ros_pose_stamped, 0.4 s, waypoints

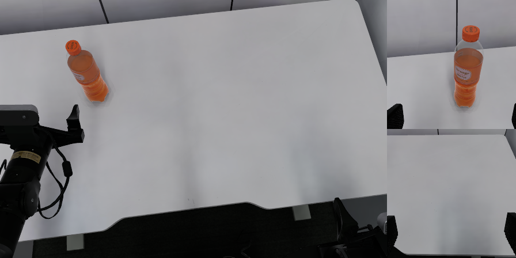R 101 -308 257, 87 4 -49, 4 -100 -1, 99. L 355 271 254, 88 -10 -46, -12 -99 -1, 99. Camera 24 22 953, 35 -4 -94, -13 -99 0
right_pose: {position: {x: 0.1014, y: -0.3078, z: 0.2574}, orientation: {x: -0.864, y: -0.013, z: -0.504, w: 0.013}}
right_gripper: {position: 0.0992}
left_pose: {position: {x: 0.3550, y: 0.2714, z: 0.2539}, orientation: {x: 0.853, y: -0.053, z: 0.519, w: 0.025}}
left_gripper: {position: 0.0992}

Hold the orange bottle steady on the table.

left_pose: {position: {x: 0.4435, y: 0.2396, z: 0.1572}, orientation: {x: 0.833, y: -0.071, z: 0.546, w: 0.044}}
